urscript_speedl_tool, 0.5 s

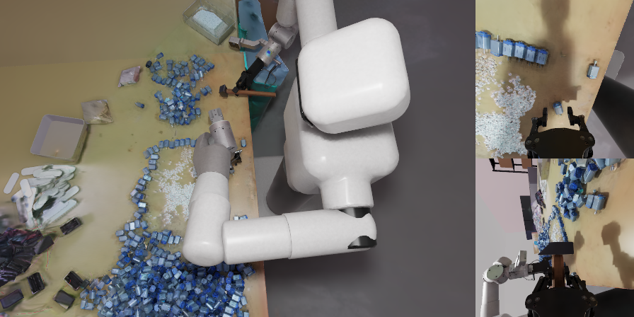R -3 978 576, -64 24 -73, 16 97 18, 24. L -34 1035 315, 2 100 2, 96 -3 29, 42. Camera 1080, 0 95 31, 100 0 0

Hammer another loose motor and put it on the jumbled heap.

speedl(in_tool([0.000, 0.000, 0.000, 0.00, 0.00, 0.00]), a=5) # right
rq_move(225) # right
speedl(in_tool([-0.006, 0.005, 0.003, 0.00, -0.02, -0.18]), a=5) # left
rq_move(124) # left
